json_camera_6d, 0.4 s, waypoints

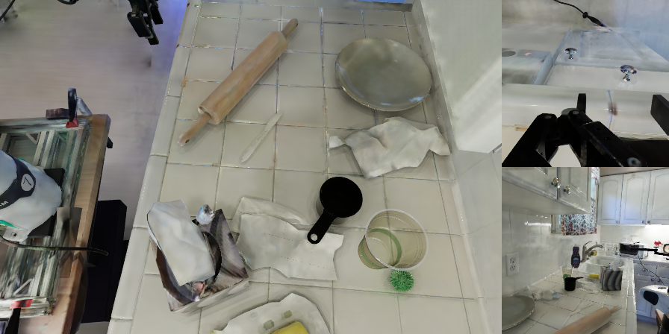R -228 -328 775, 13 45 88, 1 -89 45, 67. Camera 595, 0 -45 -89
{"arm": {"position": [-0.228, -0.328, 0.775], "rotation": [-0.991, 0.051, 0.121, 0.010, -0.891, 0.454], "gripper": 0.067}}

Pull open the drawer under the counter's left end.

{"arm": {"position": [-0.206, -0.305, 0.938], "rotation": [-0.888, 0.152, 0.434, 0.068, -0.890, 0.450], "gripper": 0.068}}
